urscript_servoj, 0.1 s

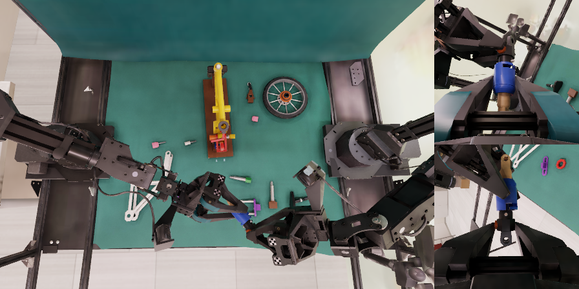R joints 38 -9 13 -38 43 128, -224 -59 319, -10 79 -60, 27 -56 -78, 25. L joints -20 -2 26 5 -17 59, -185 -30 308, -36 -93 -12, -38 26 -88, 27. Camera -150 25 793, 22 -2 -97, 0 -100 2
servoj([0.6654, -0.1504, 0.2219, -0.6596, 0.7571, 2.2386]) # right
rq_move(149) # right
servoj([-0.3554, -0.0294, 0.4547, 0.0799, -0.3046, 1.0270]) # left
rq_move(143) # left

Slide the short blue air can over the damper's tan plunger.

servoj([0.6588, -0.1477, 0.2224, -0.6682, 0.7600, 2.2476]) # right
rq_move(255) # right
servoj([-0.3600, -0.0218, 0.4429, 0.0669, -0.3054, 1.0378]) # left
rq_move(255) # left
